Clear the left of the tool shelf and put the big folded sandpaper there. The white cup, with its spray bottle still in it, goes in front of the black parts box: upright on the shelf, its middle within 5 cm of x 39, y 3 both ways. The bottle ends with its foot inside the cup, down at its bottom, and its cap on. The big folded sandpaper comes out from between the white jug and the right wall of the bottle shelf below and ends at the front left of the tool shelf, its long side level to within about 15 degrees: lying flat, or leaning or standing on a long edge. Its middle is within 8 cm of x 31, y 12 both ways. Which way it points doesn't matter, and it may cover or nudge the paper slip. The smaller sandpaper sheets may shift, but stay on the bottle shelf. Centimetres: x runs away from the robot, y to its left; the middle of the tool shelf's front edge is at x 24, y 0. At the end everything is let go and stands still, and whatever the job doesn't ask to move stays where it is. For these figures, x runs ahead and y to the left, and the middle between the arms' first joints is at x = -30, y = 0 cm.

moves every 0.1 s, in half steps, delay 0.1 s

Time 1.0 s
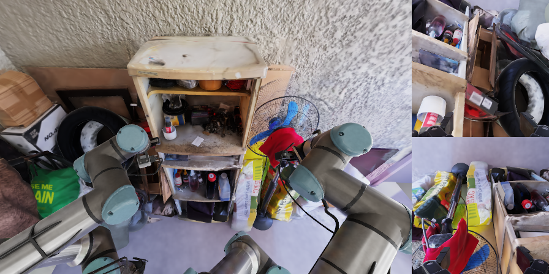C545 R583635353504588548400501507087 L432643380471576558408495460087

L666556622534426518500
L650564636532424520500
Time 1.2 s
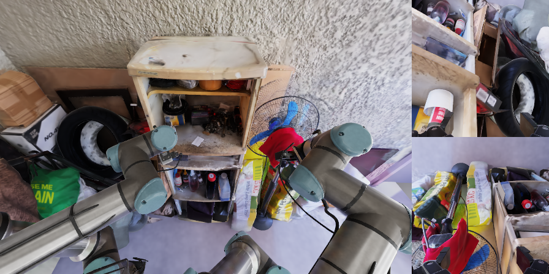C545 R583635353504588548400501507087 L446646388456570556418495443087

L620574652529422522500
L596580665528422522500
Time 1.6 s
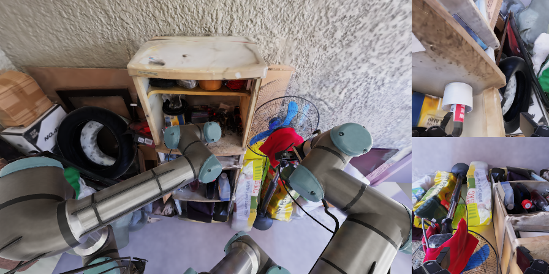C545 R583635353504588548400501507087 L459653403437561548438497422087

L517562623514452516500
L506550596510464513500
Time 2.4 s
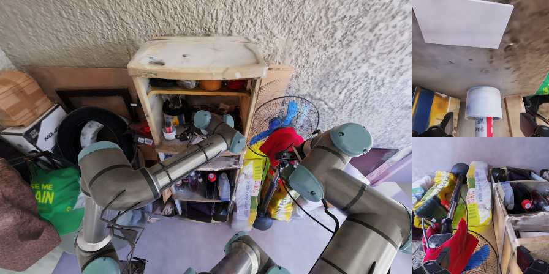C545 R583635353504588548400501507087 L462662423421551533461499408087

hold
hold
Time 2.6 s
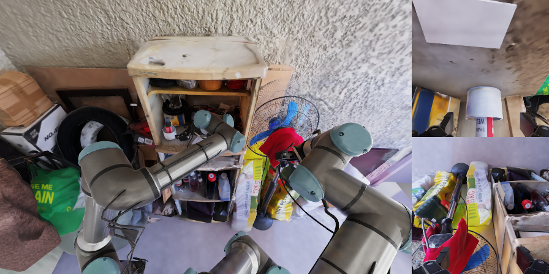C545 R583635353504588548400501507087 L462663423421551533461499408087

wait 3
L487502506
L472504513
L449514522502500502500
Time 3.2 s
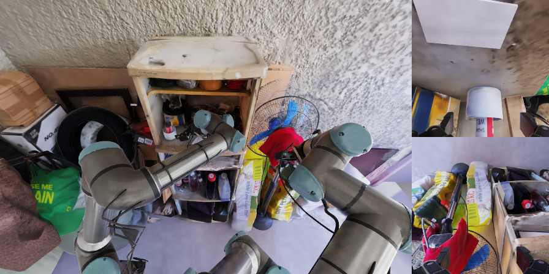C545 R583635353504588548400501507087 L462663423421551533461499408087

L432520530
L421530534
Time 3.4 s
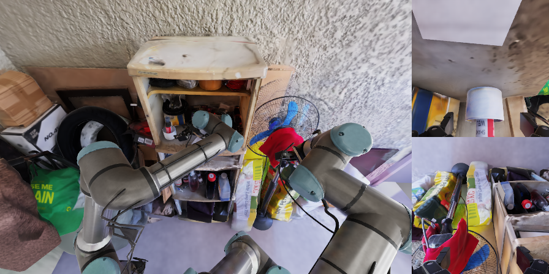C545 R583635353504588548400501507087 L459664424420551533461499408087

L415538536
L423538533
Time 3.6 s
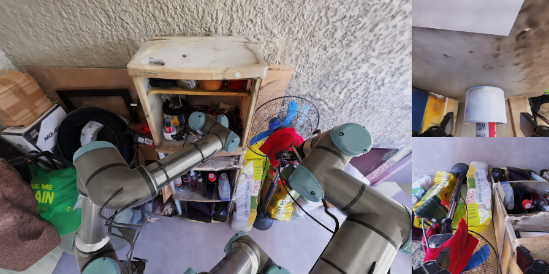C545 R583635353504588548400501507087 L453666427420550533461499408087

L432534528
L451524520500500500460
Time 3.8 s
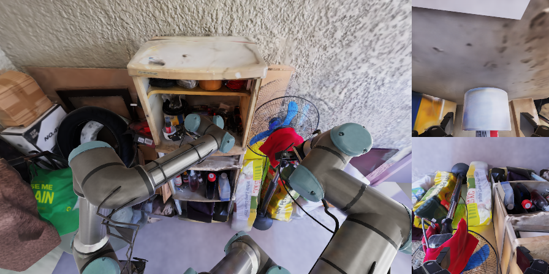C545 R583635353504588548400501507087 L449669429420550533462499408087

L468514512500500500460
L481506508500500500460
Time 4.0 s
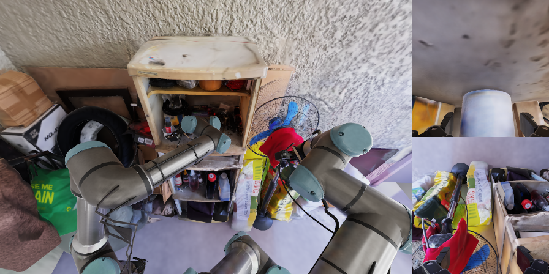C545 R583635353504588548400501507087 L446670429420550533462499408087

L491502505
L496500501500502500460
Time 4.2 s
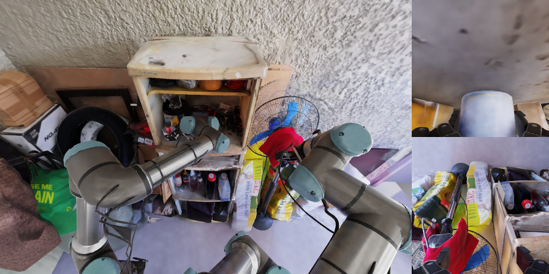C545 R583635353504588548400501507087 L445671430420550533462499408071

L498500502500500500460
L498498500500500500460
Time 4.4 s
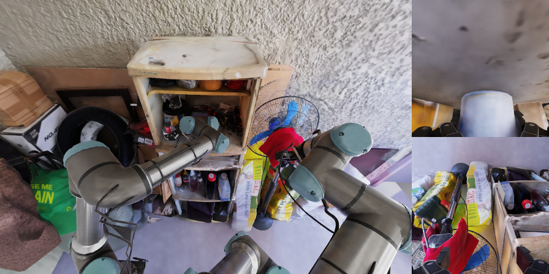C545 R583635353504588548400501507087 L445671430420550533461499408069

L498498500500500500460
hold
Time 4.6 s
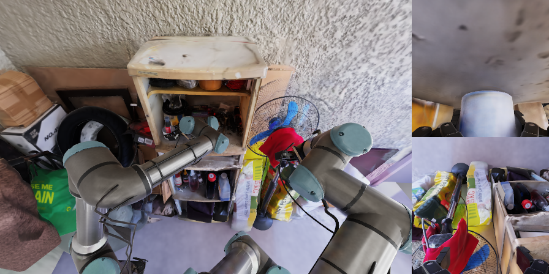C545 R583635353504588548400501507087 L445670430420550533461499408069

hold
L506486497
L515472496500502500490
L543466497500518500490
L570462501500532500490
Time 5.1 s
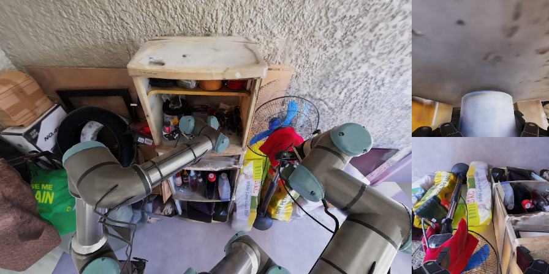C545 R583635353504588548400501507087 L445669430420550533461499408069

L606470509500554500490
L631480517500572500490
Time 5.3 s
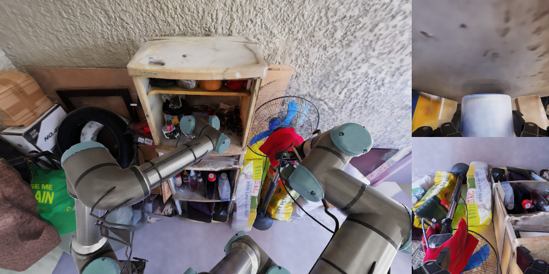C545 R583635353504588548400501507087 L450667430423550539454499411062

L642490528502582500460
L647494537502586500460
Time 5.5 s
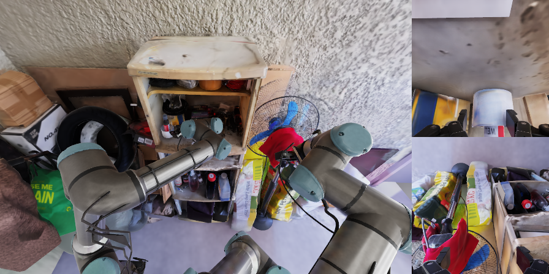C545 R583635353504588548400501507087 L456666431428551548444499417053

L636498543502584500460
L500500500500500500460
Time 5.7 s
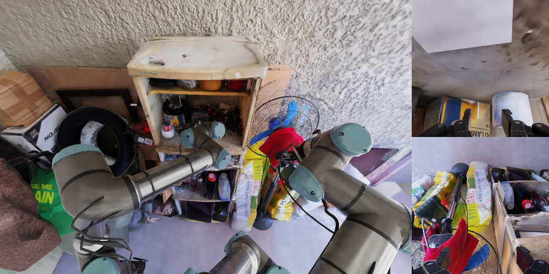C545 R583635353504588548400501507087 L465666433438551560430499428037

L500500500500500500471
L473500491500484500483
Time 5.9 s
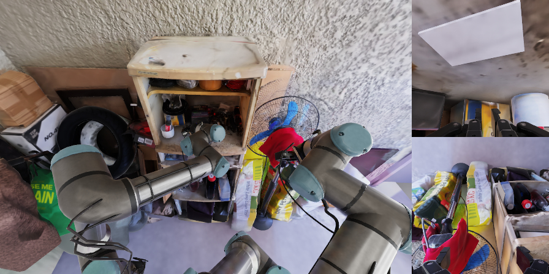C545 R583635353504588548400501507087 L471666436446551567422499438011

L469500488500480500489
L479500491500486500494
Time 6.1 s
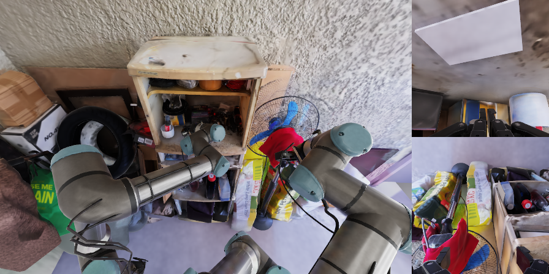C545 R583635353504588548400501507087 L469666435444551565424499435003

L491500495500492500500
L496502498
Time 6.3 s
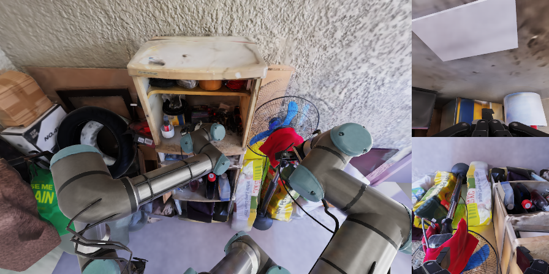C545 R583635353504588548400501507087 L467666434442551563426499432000

hold
hold
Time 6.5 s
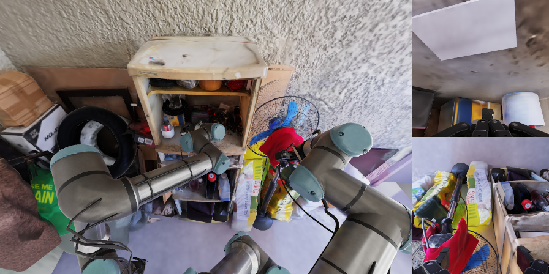C545 R583635353504588548400501507087 L467666434441551562427499431000

hold
hold
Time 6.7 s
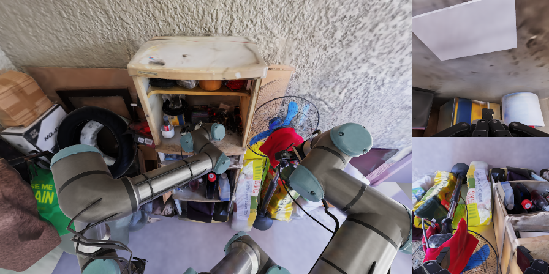C545 R583635353504588548400501507087 L467666434441551562427499431000

hold
hold
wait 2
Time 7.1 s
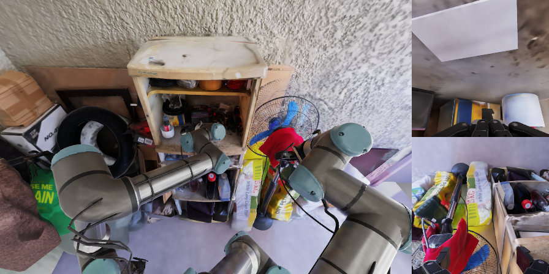C545 R583635353504588548400501507087 L467666434441551562427499431000

L495496495500496500540
L487494488500490500540
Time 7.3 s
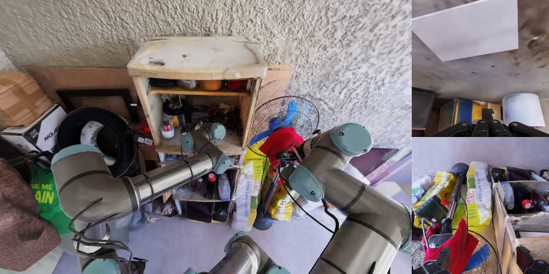C545 R583635353504588548400501507087 L467666434441551562427499431000

L469486476500478500540
L454480464500466500540
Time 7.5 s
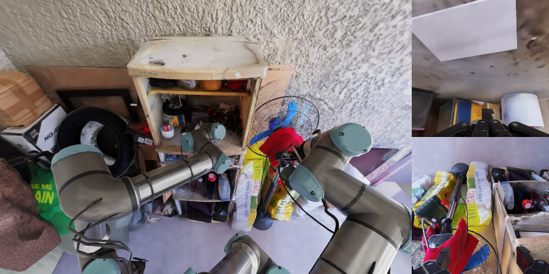C545 R583635353504588548400501507087 L466666433439551561429499430014

L440472452500456500540
L431470443502448500540
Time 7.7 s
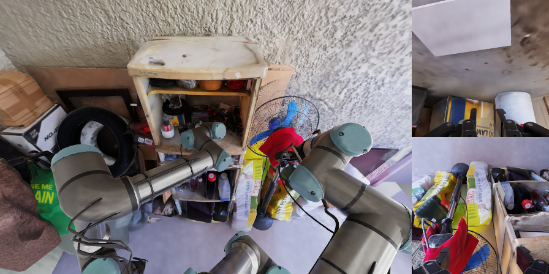C545 R583635353504588548400501507087 L464665432436551558433499426035

L434470447502452500540
L442474452502458502540
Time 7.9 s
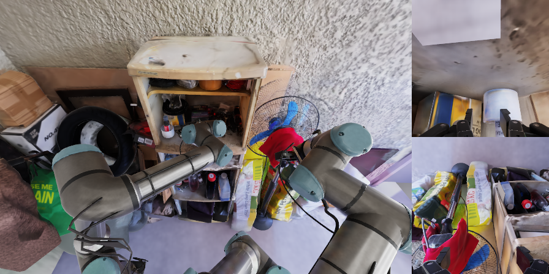C545 R583635353504588548400501507087 L460663429431551551440499420046

L460480467502470502536
L474486479500480502521
